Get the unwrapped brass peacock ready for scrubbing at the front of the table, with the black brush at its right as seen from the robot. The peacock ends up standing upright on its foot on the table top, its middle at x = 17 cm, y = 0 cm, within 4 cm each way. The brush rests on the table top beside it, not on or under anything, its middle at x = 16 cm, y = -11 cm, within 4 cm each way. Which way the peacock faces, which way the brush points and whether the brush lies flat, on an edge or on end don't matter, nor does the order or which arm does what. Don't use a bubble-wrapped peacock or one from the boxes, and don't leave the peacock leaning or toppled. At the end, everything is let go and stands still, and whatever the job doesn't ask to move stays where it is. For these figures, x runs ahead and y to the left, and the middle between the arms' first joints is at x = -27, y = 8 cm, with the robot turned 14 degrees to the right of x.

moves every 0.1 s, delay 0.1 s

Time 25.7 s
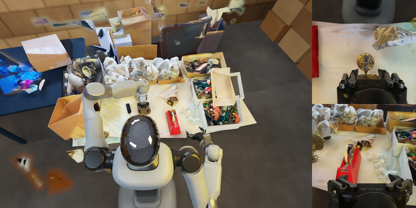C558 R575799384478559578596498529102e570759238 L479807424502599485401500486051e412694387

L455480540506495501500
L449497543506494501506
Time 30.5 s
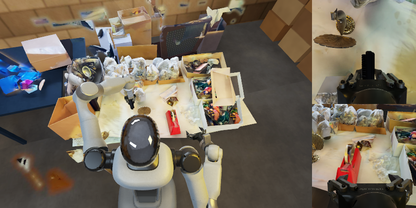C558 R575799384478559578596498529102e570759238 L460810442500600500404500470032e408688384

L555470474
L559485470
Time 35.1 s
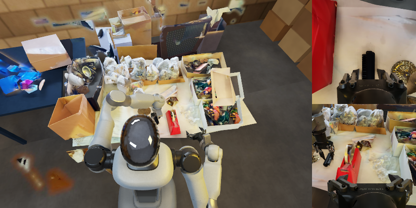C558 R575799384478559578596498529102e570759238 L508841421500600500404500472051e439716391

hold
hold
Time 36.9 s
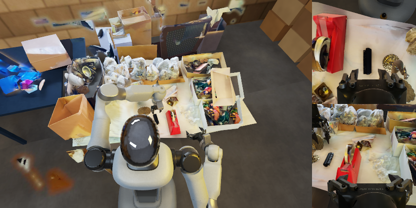C558 R575799384478559578596498529102e570759238 L509812421500600500404500473051e432701391

hold
hold
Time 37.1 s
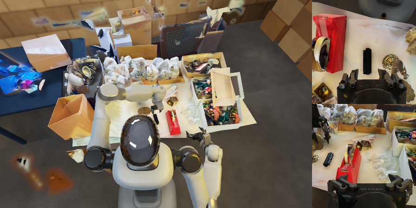C558 R575799384478559578596498529102e570759238 L509812421500600500404500472051e432701391

hold
hold
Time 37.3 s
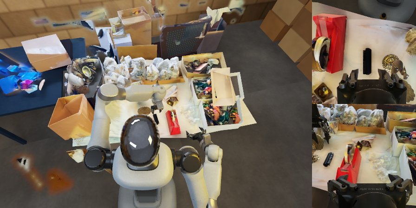C558 R575799384478559578596498529102e570759238 L509812421500600500404500472051e432701391

hold
hold
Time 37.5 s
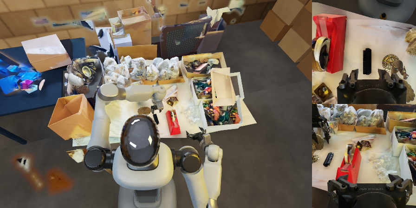C558 R575799384478559578596498529102e570759238 L509812421500600500404500472051e432701391

hold
hold
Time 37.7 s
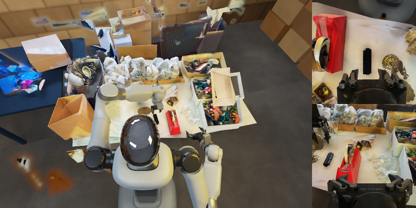C558 R575799384478559578596498529102e570759238 L509812421500600500404500472051e432700391

hold
hold
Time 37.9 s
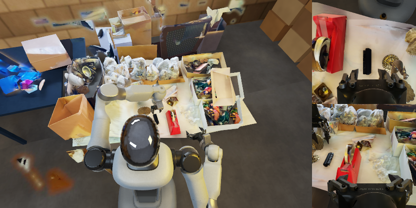C558 R575799384478559578596498529102e570759238 L509812421500600500404500472051e432700391

done
